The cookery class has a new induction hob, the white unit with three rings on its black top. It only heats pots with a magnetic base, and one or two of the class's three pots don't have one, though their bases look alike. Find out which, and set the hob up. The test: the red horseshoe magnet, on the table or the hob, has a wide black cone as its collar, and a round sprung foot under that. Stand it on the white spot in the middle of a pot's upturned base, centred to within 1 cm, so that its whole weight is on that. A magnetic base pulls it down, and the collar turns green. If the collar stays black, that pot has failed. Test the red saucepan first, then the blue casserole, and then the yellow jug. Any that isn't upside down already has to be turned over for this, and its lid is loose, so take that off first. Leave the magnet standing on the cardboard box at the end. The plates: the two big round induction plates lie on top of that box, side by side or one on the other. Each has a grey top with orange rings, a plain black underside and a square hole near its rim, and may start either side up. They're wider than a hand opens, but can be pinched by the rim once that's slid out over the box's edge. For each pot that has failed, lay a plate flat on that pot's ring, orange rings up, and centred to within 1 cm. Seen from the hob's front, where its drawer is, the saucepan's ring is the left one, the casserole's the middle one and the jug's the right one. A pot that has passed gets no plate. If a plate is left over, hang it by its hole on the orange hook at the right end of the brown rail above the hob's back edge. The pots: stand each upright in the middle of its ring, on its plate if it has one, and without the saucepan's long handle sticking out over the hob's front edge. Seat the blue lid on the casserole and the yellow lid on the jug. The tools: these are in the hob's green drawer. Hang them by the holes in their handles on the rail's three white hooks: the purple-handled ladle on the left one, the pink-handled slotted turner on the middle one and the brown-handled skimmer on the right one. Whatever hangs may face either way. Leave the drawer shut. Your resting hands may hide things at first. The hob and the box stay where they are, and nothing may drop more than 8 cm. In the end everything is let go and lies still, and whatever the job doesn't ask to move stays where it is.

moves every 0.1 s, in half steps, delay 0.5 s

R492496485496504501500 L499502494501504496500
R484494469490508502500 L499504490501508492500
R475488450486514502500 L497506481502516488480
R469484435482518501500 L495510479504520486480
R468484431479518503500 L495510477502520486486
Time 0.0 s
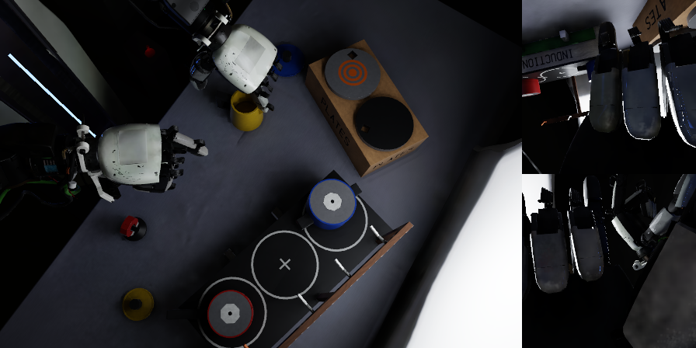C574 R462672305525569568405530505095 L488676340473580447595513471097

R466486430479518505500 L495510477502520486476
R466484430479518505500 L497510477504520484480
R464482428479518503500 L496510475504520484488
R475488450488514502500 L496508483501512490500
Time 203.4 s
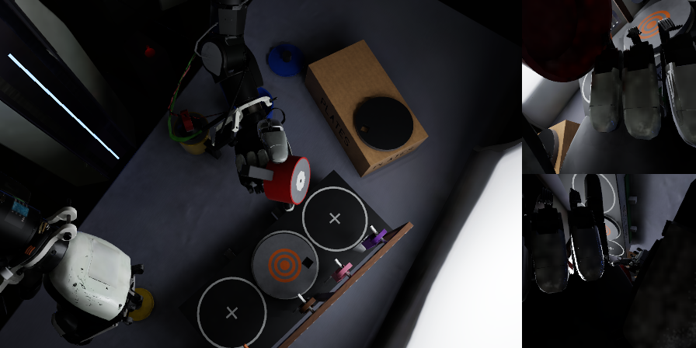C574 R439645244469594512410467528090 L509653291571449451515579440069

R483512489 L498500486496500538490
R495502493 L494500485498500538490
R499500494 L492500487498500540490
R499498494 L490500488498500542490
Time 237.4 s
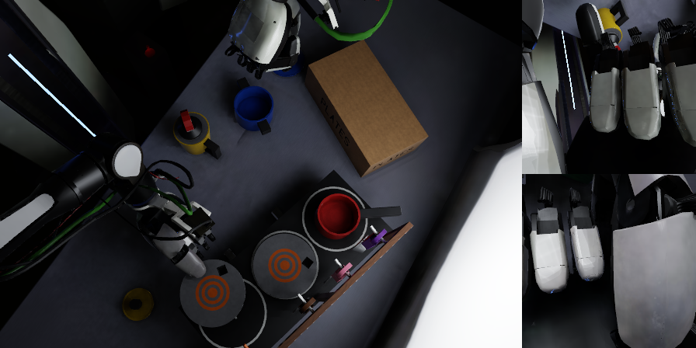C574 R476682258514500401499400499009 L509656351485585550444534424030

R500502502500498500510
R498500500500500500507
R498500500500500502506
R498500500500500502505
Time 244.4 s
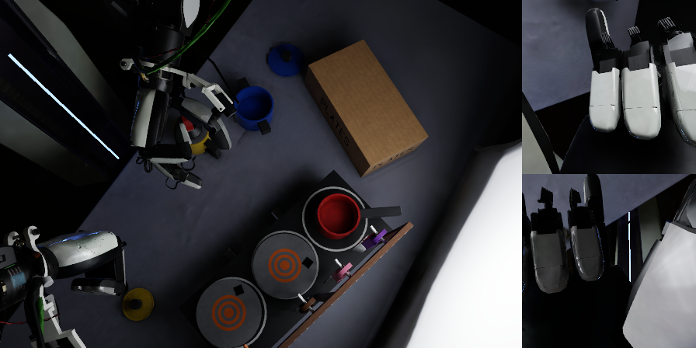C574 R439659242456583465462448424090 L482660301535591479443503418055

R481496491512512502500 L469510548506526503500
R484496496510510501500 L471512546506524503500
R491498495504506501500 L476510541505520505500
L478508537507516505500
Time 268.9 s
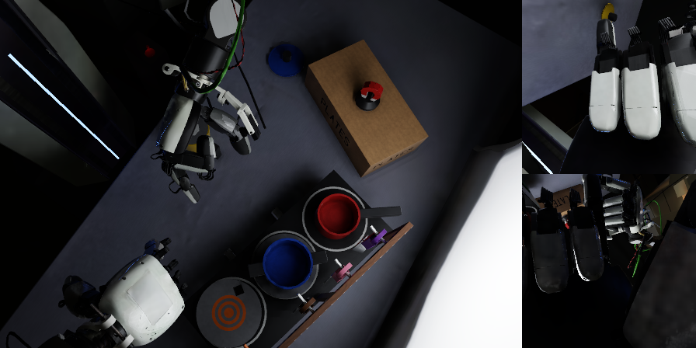C574 R450656258446537576416474453091 L483670300513597482430496429091

R527504522515516510500 L466528554511522506500
R523504522515514510500 L477532547513520506500
R520504517511512510500 L484528538512516504500
R516504513509510507500 L491524531510512501500
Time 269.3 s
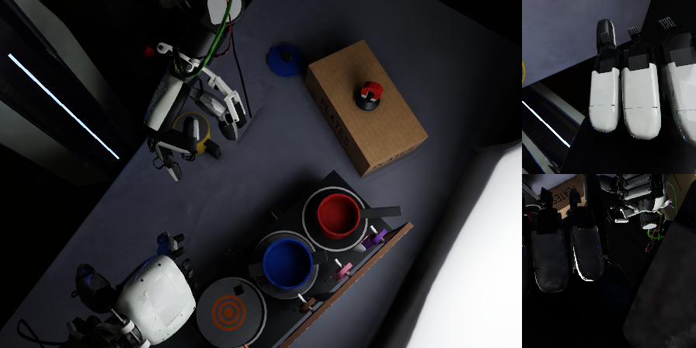C574 R454656262451526584414472458091 L476672309509598485421498439091

R513502510505506505500 L491518521506510503500
R509504509505506505500 L491514517504508503500
R509504509506504503500 L494514515506506503500
R507504507504504503500 L494512515506506503500
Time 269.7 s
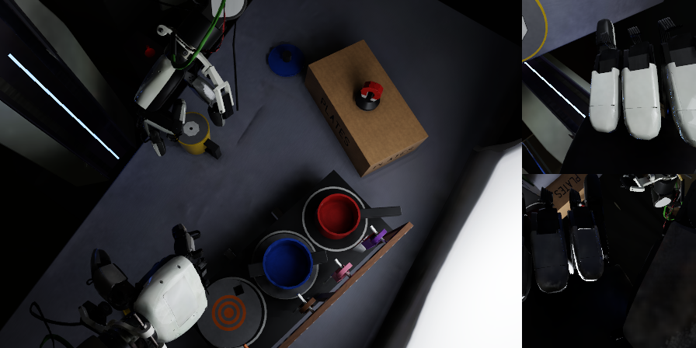C574 R458656266460513591411470465091 L470678319504600491413499451091

R507502507504504503500 L496510512504506501500
R505500507504504503500 L496510512
R505502507503504505500 L497510510502504500500
R505502507 L494510511504504503500
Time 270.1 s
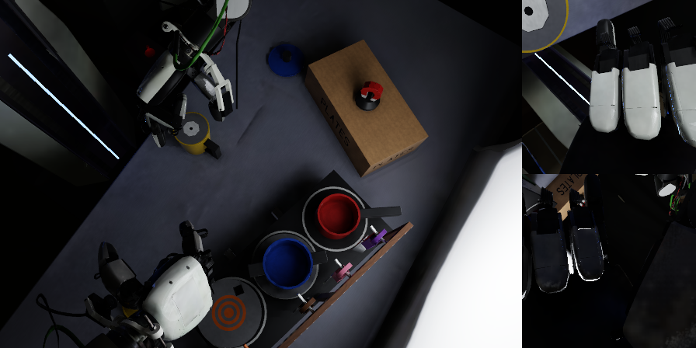C574 R461656267464508593411468468091 L469681323502600495410500456091

R505502507502502502500 L495508509
R503502505 L497506506
R501502504
R501502504
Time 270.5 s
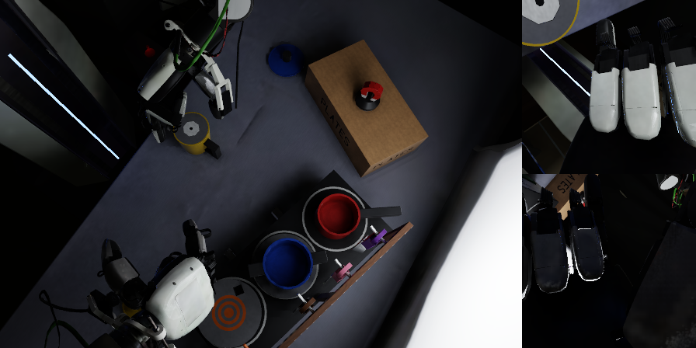C574 R462656268467505594410467470091 L468683326502600498409500459091

hold
hold
hold
hold
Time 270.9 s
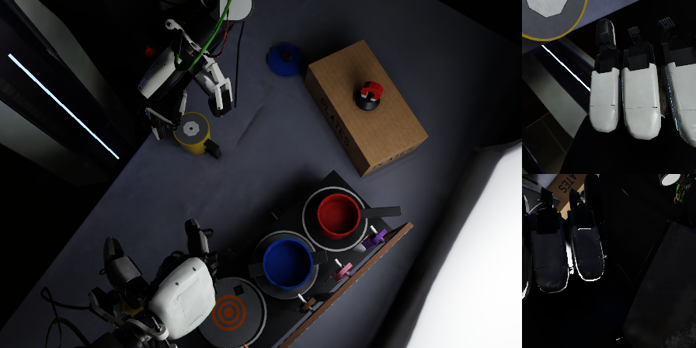C574 R462656268468504595410467471091 L468684327501600499408500460091

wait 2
L503512496
L503524492502496500500
L503538490502494500500
L504544488
L503538492
L503528494
L503514496500498500460
L500506500502498500460
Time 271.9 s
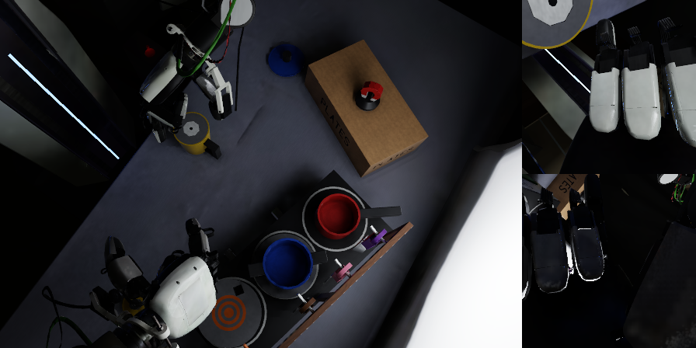C574 R462656269468503595410466471091 L468686327500600499408500460091

L500502500502500500460
L500500500500500500460
L500500500500500500460
L500500500500500500460
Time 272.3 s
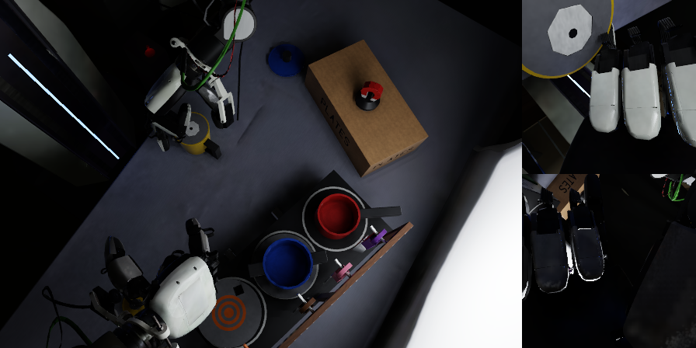C574 R462656269468503595410466471091 L468693325500600499409500458091

L500500500500500500460
L500470500
L500440500
L501450496
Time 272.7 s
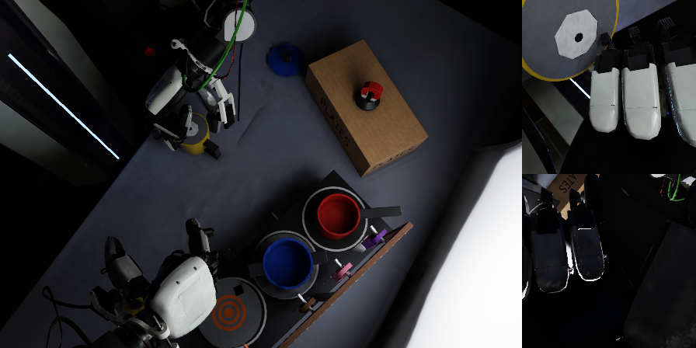C574 R462656269468503595410466471091 L468694325500600500409500458065

L501476496
L500494498
hold
hold
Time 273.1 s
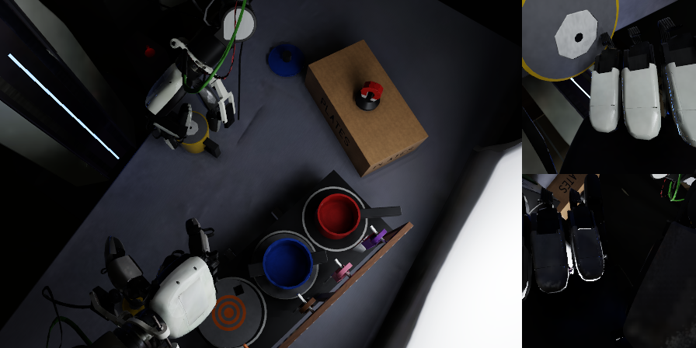C574 R462656269468503595410466471091 L468693325500600501410500457065

hold
hold
hold
hold
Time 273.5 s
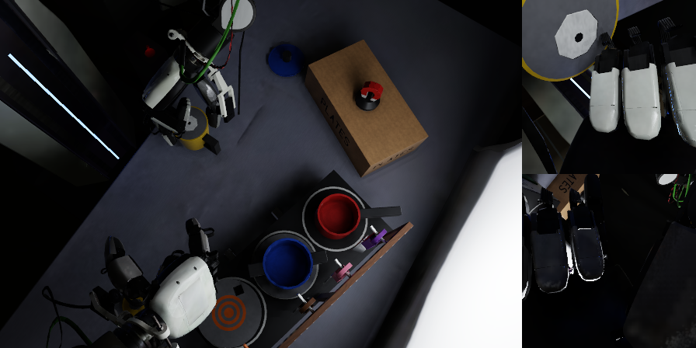C574 R462656269468503595410466471091 L469687325500600500410500457065

hold
hold
L501494496494502497490
L499488490491504493490
L499478482484508487490
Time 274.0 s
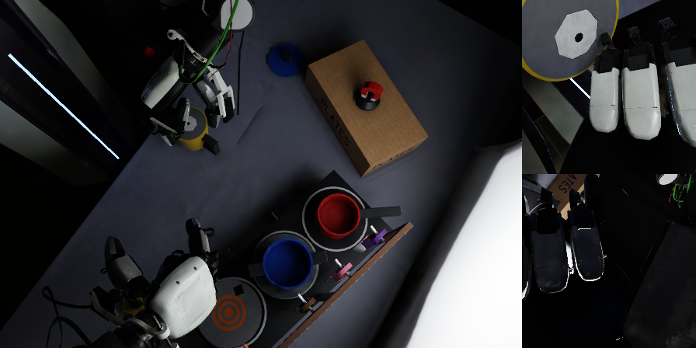C574 R462656269468503595410466471091 L469687325500600500410500457065

L498468471474512482490
R507498505502502502500 L497462467471512479490
R517496509505506505500 L497460467471512479490
R533492521508510511500 L497458467471514479490
R546490529512512516500 L499460465471514479490
R548494531512502512500 L499460465471512479490
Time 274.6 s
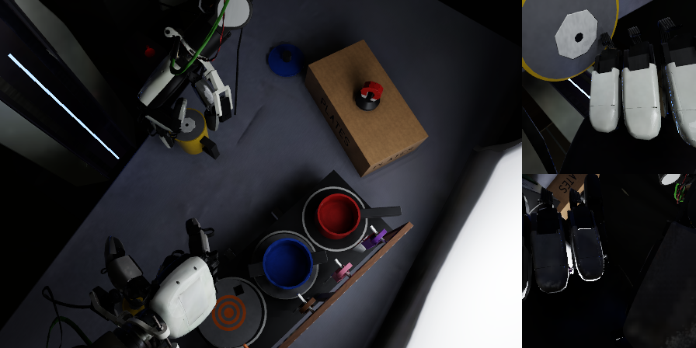C574 R462656269468503595410466471091 L469683322507599490408503462065

R544494531511492508500 L499462465471512479490
R530498527510478503500 L499460465471512479490
R519500521508468499500 L499460464471514479490
R513500518508472499500 L497460463469514479490
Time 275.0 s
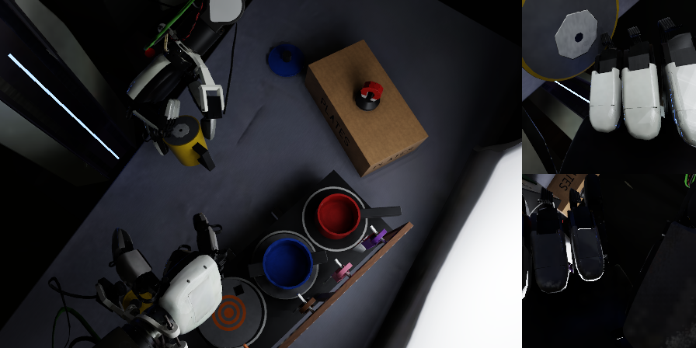C574 R466655272474496596411462474091 L468675315519593467405509471065

R512502514506476501500 L497462463469514477490
R507502509502486500500 L499464464471512479490
R505502505 L501466464473512480490
L502480476484506487490
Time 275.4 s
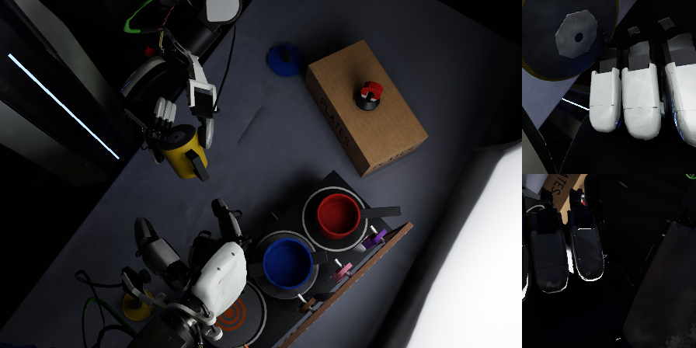C574 R472654276470489595414460468091 L468668309528581449404518476065

L503482480485506490490
L501482482483508489490
L501482482485506490490
L500486484489504492490
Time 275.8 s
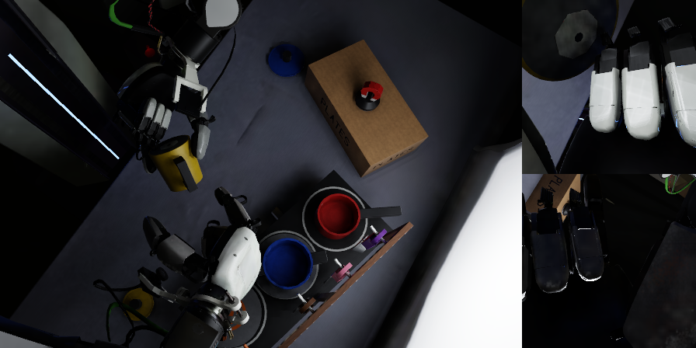C574 R475654279455485588420462453091 L467658301533560427406529482065

L500490488493504495490
L501494490495504495490
L501492490493504495490
L501490490491504495490
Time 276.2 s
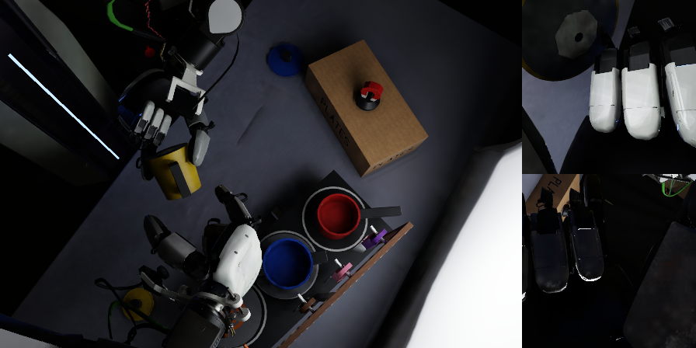C574 R475654279455485588421462453091 L467654297534549419408535483065

L499492490493502495490
L501492490494502497490
L501496492
L501498496
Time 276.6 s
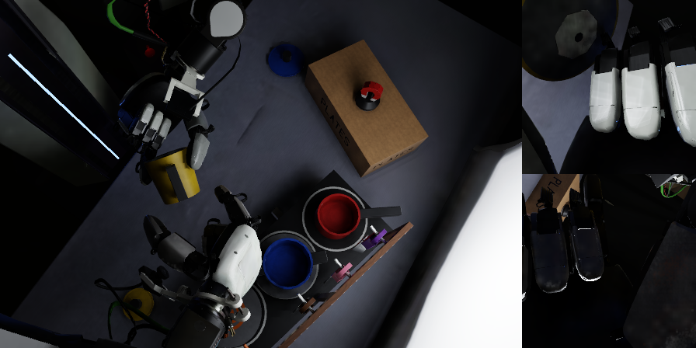C574 R475654279455485588421462453091 L467652295533543416409538483065

hold
hold
R494502511
R487502522502502500500
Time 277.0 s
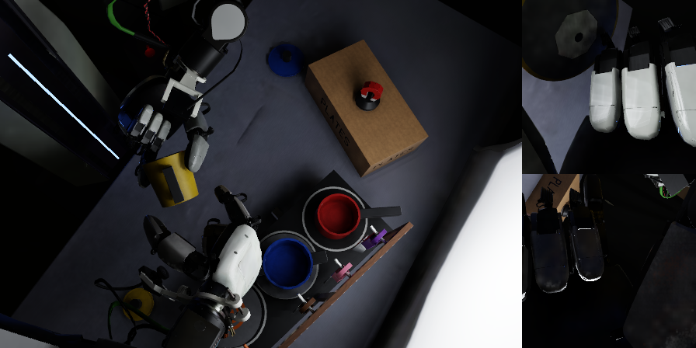C574 R475654279455485588421462453091 L467650294533538414410540483065

R482504528
R480504523
R483502518
R488500514
R490502513
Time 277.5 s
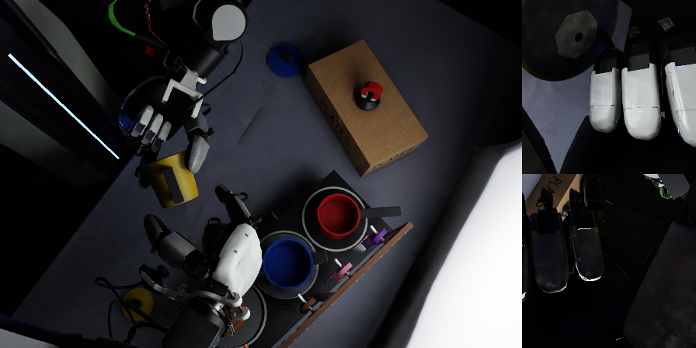C574 R474654280455485588420462453091 L467650294533538413410540483065

R490502513
R490502513
R490502513
R495502507500502500460
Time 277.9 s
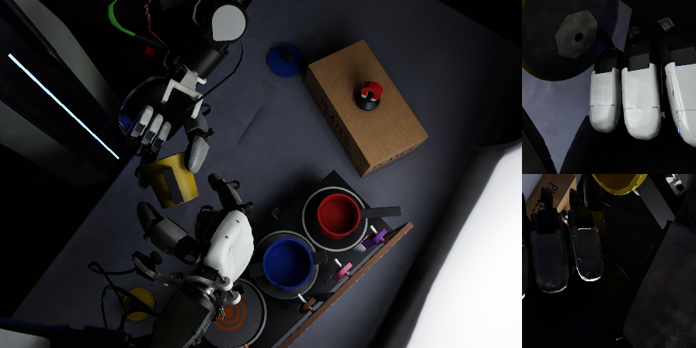C574 R471654284455485588420463453091 L467650294532538413410540483065

R497500504500502500460
R498500500500502500460
R498500500500500500460
R500500500500500500460
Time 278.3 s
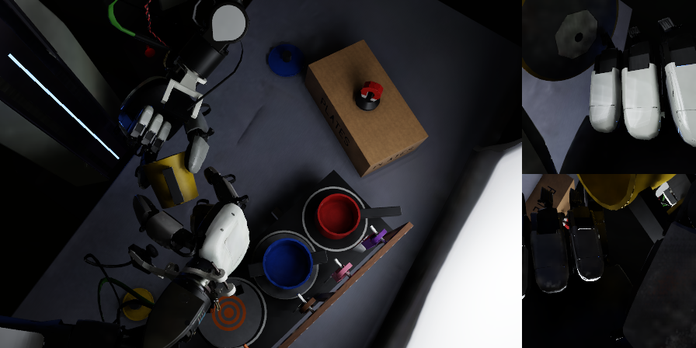C574 R470655287455485588420463453091 L467650294532538413410540483065

R500500500500500500460
R500500500500500500460
hold
hold
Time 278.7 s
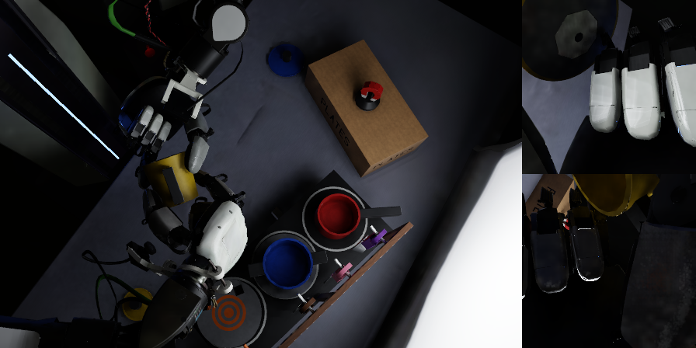C574 R469655287455485588420463453061 L467650294532538413410540483065

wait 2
L500500500500500500530
L500500500500500500530
L500500500500500500522
L500502500500500500514
L500502500500500500508
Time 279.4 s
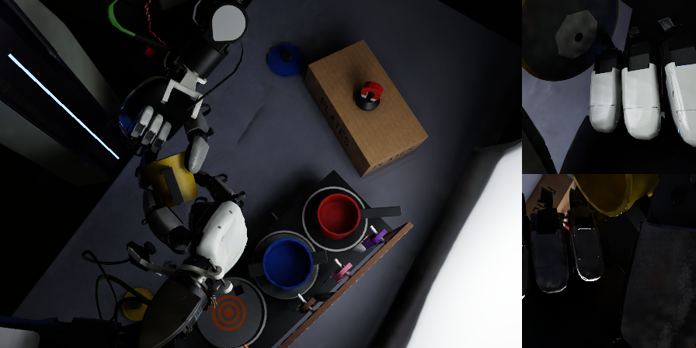C574 R469655287455485588420463453061 L467650294532538413410540483065

L500504500500500500506
L502502500500500500505
hold
L502504502
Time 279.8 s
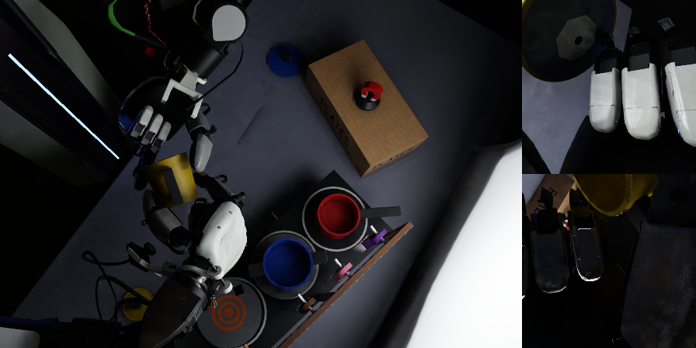C574 R469655287455486588420462453061 L467650293532537413410540483081

R501500496496500497490 L499502508
R503500492491500495490 L498502514
R507500483479498489490 L494500529
R511494477472498482490 L490496543504498501500
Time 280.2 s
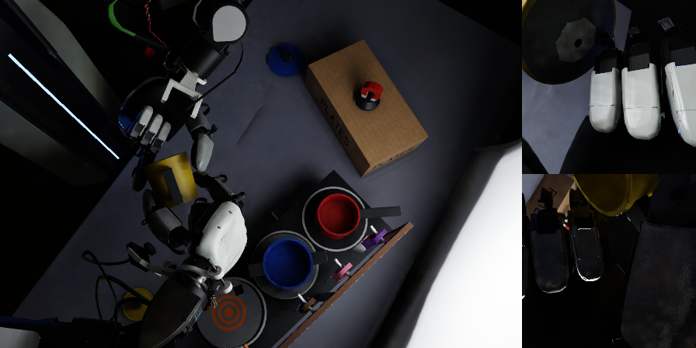C574 R469655287455485588420463453061 L466649293532536413410540483086

R514492476469498479490 L496498552510494503500
R514490474467498477490 L502498555511490508500
R512492473467498477490 L517502551519484511500
R514492474467498477490 L526504544526478516500
R512492473467496477490 L530502541524476514500
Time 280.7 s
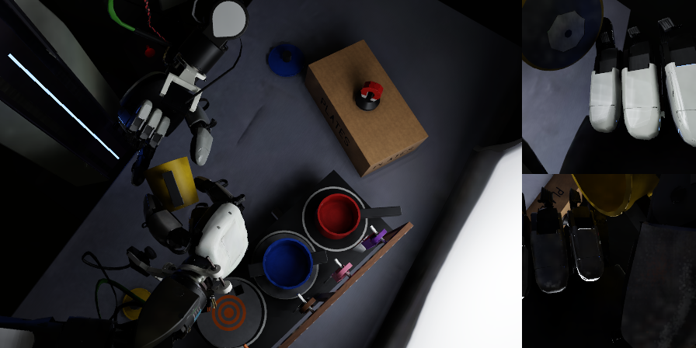C574 R470656285454496589419461456061 L466649296532536413410540483087

R514492474467496477490 L531502539524476514500
R512492475467498477490 L531504537526476516500
R512494475467498477490 L531500535524478514500
R512494475467496477490 L531500535524478514500
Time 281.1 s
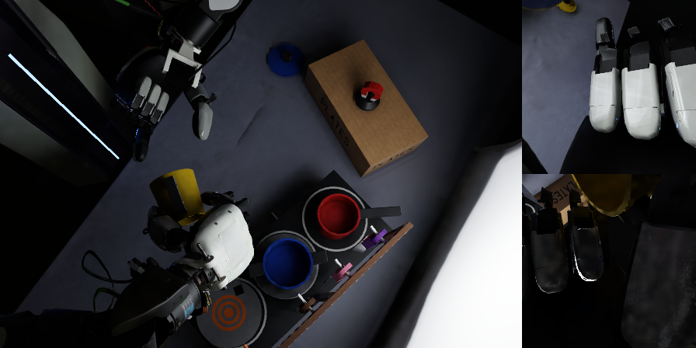C574 R472656280453520586415464462061 L466649305535545418409536481087

R512494473465496477490 L533500535522478513500
R514494474465496477490 L533498535523478511500
R514494476465496477490 L533500535525478512500
R512494475467496477490 L533498533523480511500
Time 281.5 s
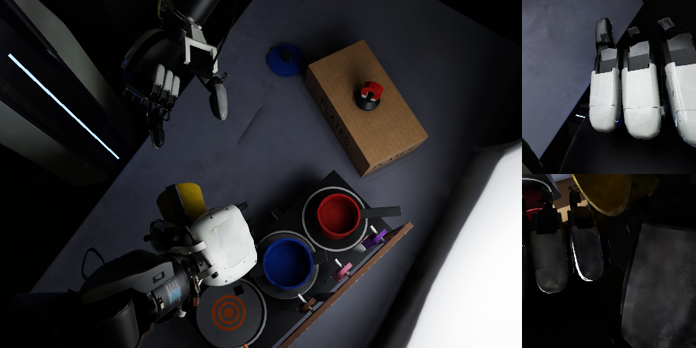C574 R475656274457550576410469470061 L474651313541567438409528469087

R512494475467496477490 L533500533523480511500
R512496473465496477490 L536500532523478511500
R512496473465496477490 L538498532523478511500
R512502473465496479490 L538500532523480511500
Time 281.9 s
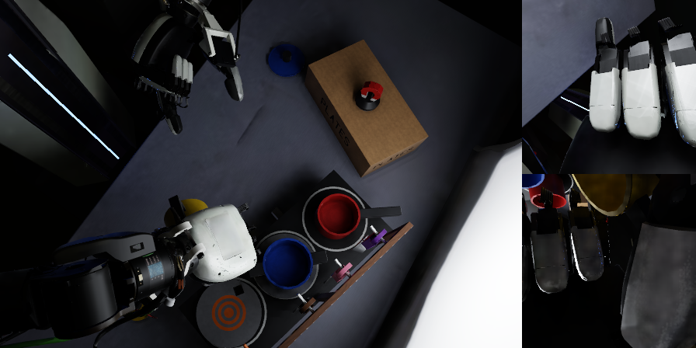C574 R477655269464569562407475474061 L479652319541581457412523460087

R515506468462496480490 L540500530523480511500
R516514462462496482490 L538502530525480512500
R518516460462496482490 L536502528524480514500
R518518458462496484490 L538502530524480514500
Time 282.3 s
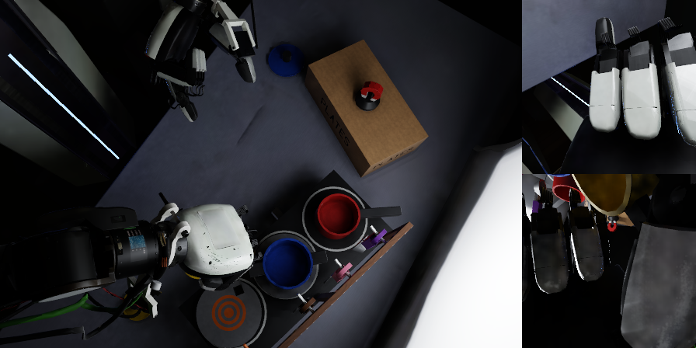C574 R480654262476588540404484477061 L486653327534592482417521448087

R519518456462496484490 L540504530524478514500
R518520458462496486490 L538504532524478514500
R518522458462496486490 L538504532526478516500
R515528466467496489490 L538504532526478516500
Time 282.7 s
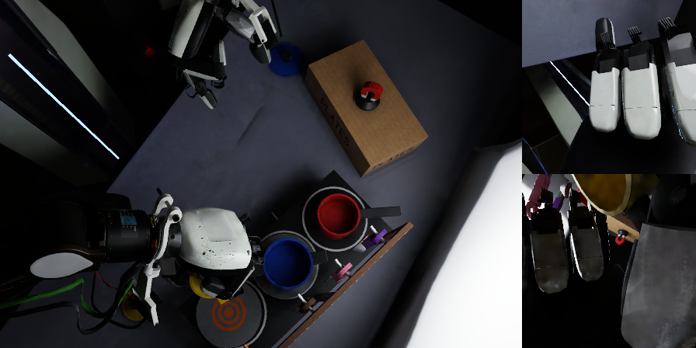C574 R484656255488598517402492479061 L493654334524597504424522439087

R512530475473494492490 L536504528524480514500
R508524489482494495490 L526502518515488508500
R505518495490496499490 L520502513513490506500
R505512497494498499490 L518504517513488508500
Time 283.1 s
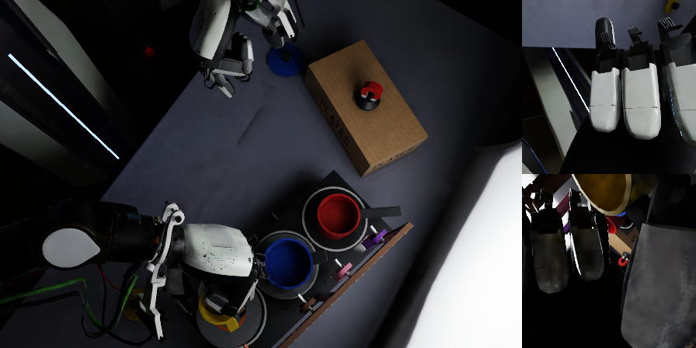C574 R487659247498600495402497481061 L498655340512597522431525432087

R505510497 L518502515511490508500
R505508497 L516502515511490506500
R505504497 L513502510510492503500
R504500499 L511502508508494503500
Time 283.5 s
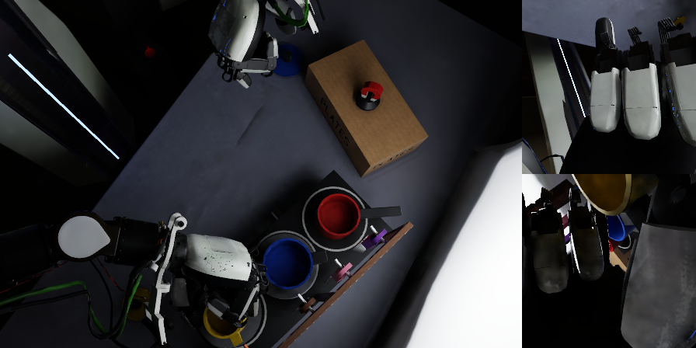C574 R488665241504597478402500480061 L505655346498592539438529427087

R504498499 L511502508507494505500
R504496499 L511504510507494505500
R504494499 L511504510508494503500
R504494499 L507502509506496503500
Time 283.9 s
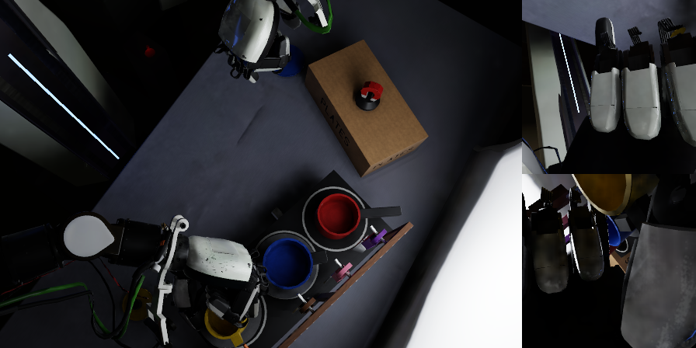C574 R489667241504597477402500480061 L507656349491589544441531425087

R504496499 L503502505
R504496499
R504494499
R504494499
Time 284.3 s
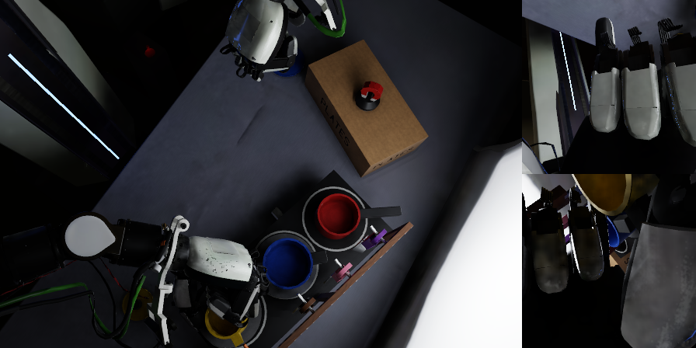C574 R489668241504597477402500480061 L509656350486587548444533424087

R504496499
R504496499
R504494499
R504494499
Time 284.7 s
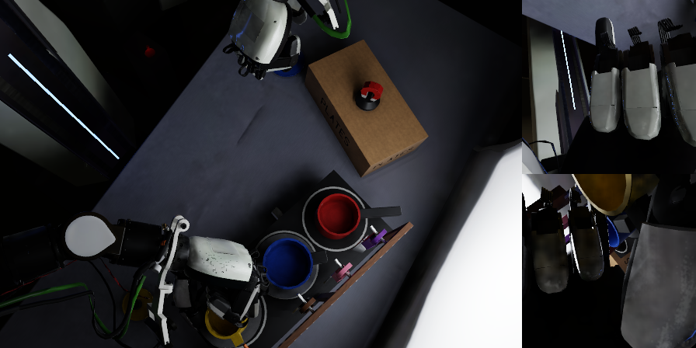C574 R489668241504597477402500480061 L510656350485586549444533424087

R504496499
R504496499
R504494499
R504494499
R504496499
R506500503494498499490
R505506505494500499490
R507510507
R505506505
R504506501
R503508496
R503506496
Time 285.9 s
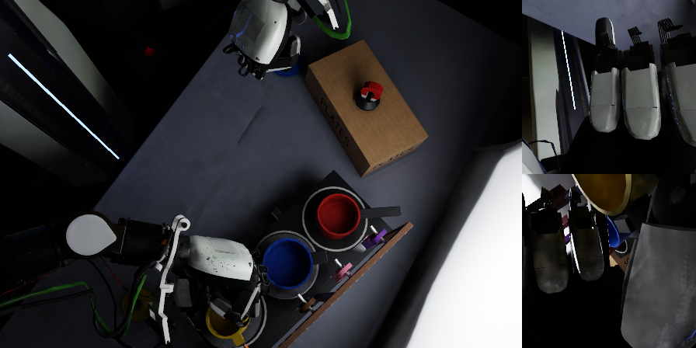C574 R489668241505597476402500480061 L510656351485586549444534424087

R503502496496498499532
R504498499496498499532
R504498499496498499525
R504498501498498498515
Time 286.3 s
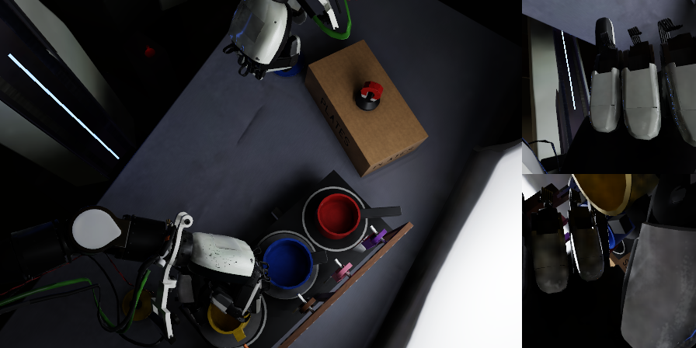C574 R489670243504597476402499480061 L510656351485586549444534424087

R502498500498498498509
R500498498498498500507
R500498498498500502505
hold
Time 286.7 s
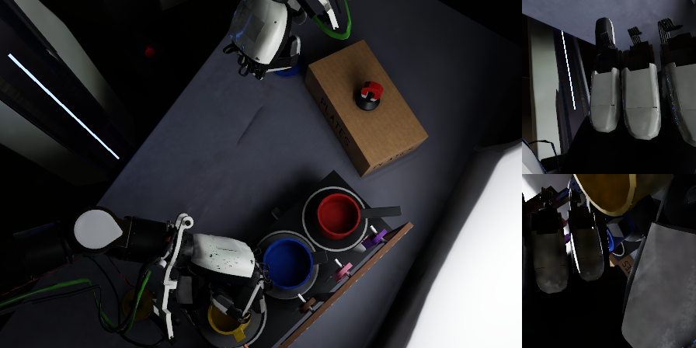C574 R489671242505597475402500480075 L510656351485586549444534424087

hold
R504496499
R504496499
hold
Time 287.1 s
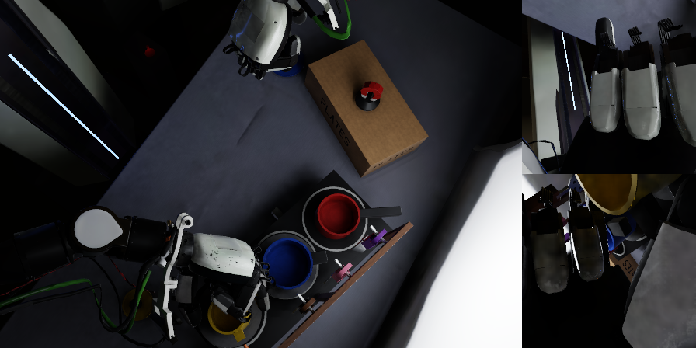C574 R490671242505597475402500480083 L510656351485586549444534424087

hold
hold
R500494502
R499488506
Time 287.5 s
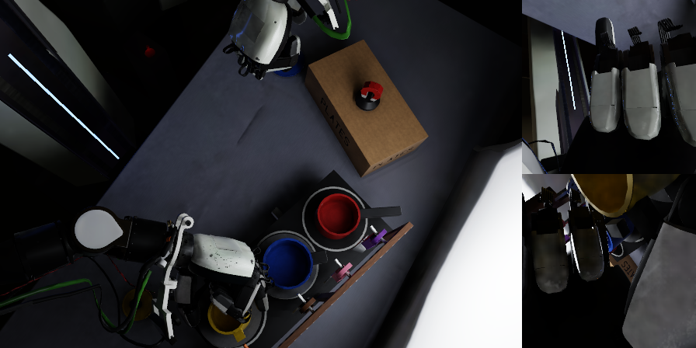C574 R489671242504597475402499480084 L510656351485586549444534424087

R496474514
R495462523
R476450527500502498500
R456444524500508498500
R437450513500512498490
R430458506500514498490
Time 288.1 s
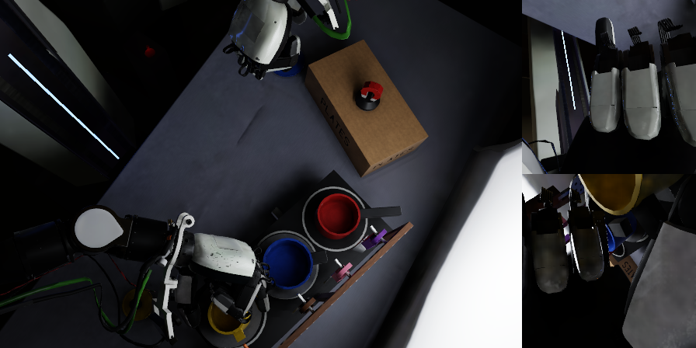C574 R490670242504596474402499480084 L510656351485586549444534424087

R425466503500514500495
R423484501500514500483
R421502500500514498485
R437510499500512500490
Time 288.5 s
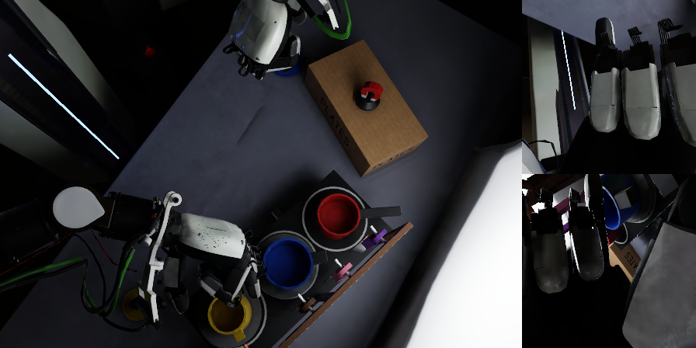C574 R485661248504596474402499483084 L510656351485586549444534424087

R448534498499510504483
R455552501500508502485
R453564501497506504490
R453568501497506504500
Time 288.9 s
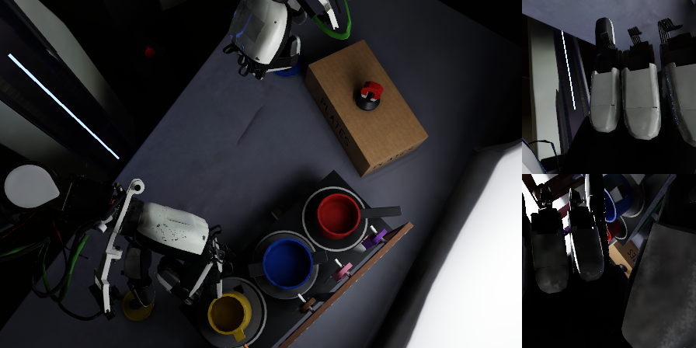C574 R474655249503597474400500491074 L510656351485586549444534424087

R455570501497506504500
R455574501499506506500
R471552506
R473548504499502504500
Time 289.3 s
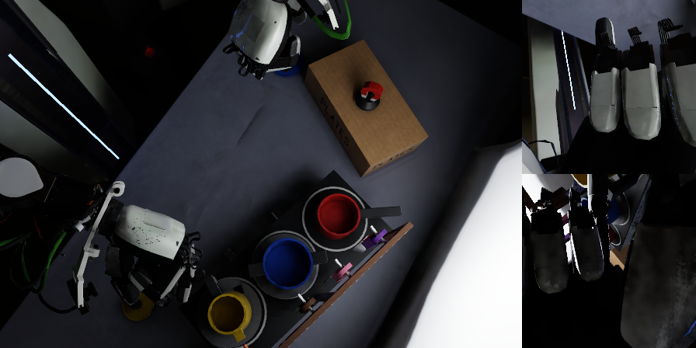C574 R463662249502597475400502499052 L510656351485586549444534424087

R475548502498504500500
R469554502500506502500
R473548504
R484532502498502502500
